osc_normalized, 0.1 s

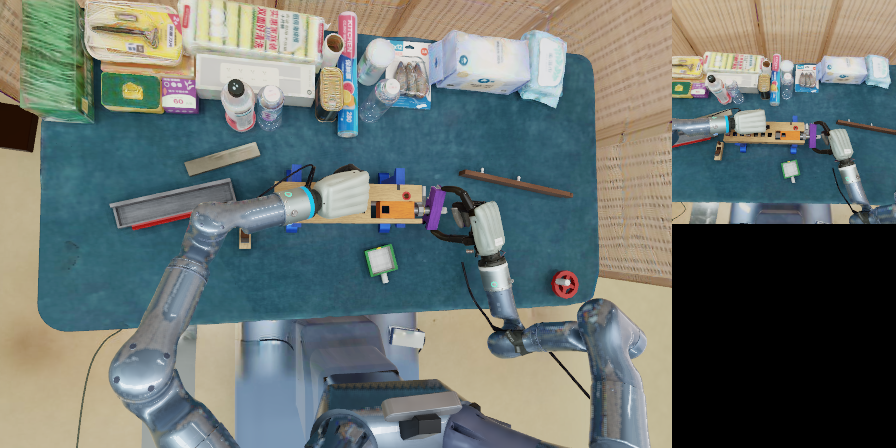R 410 -142 158, 27 87 -42, 86 -1 51, 92, tips -25 74 138, -35 151 141, -40 78 98, -55 78 85, -68 79 71. L 451 79 157, 22 -9 -97, -1 -100 9, 0, tips -9 101 103, 11 107 141, 17 79 86, 33 80 75, 51 81 70. Camera 352 246 948, 4 -20 -98, -1 -98 20

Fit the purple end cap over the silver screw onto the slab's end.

[-0.002, 0.018, 0.002, 0.000, 0.000, 0.000, 0.11, 0.000, 0.000, 0.000, 0.000, 0.000, 0.000, 0.000, 0.000, 0.000, 0.000, 0.000, 0.000, 0.000, 0.000, 0.000, 0.000, 0.000, 0.000, 0.000, 0.000, 0.000, 1.00, 0.000, 0.000, 0.000, 0.000, 0.000, 0.000, 0.000, 0.000, 0.000, 0.000, 0.000, 0.000, 0.000, 0.000, 0.000]
